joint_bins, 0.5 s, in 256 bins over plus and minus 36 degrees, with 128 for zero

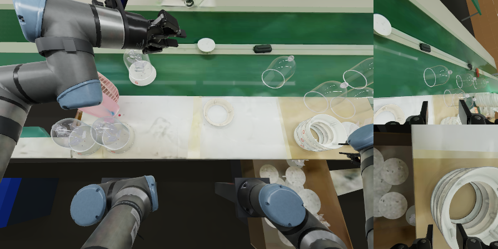R joints -136 -71 -135 -54 101 225, 187 -621 159, 25 0 -97, 97 -1 25, 32. L joints -80 -70 -120 -50 35 -14, 459 24 419, 42 -76 -50, -9 -58 81, 41. Camera 77 2 758, 33 -1 -94, 0 -100 1

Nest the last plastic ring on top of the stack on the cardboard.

130 127 129 127 128 125 90 128 128 128 128 128 128 118
